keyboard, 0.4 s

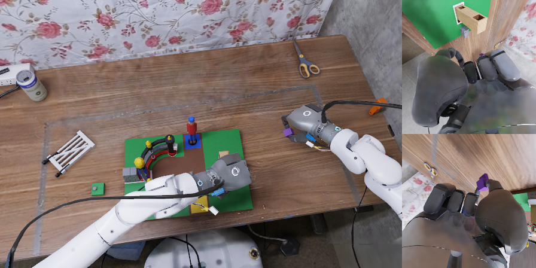R 289 926 477, 8 98 18, 23 16 -96, 19, tips -65 -151 223, -63 -180 226, -24 -140 128, -9 -151 127, 10 -155 115. L 97 885 286, -1 97 25, 73 -16 66, 0, tips -58 169 200, -59 174 202, -31 151 116, -11 156 108, 6 158 101. Camera 1037, 0 89 45, 100 0 0

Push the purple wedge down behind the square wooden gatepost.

R> a98 f3 s49 k8 e2 j20 x19 L> d1 s2
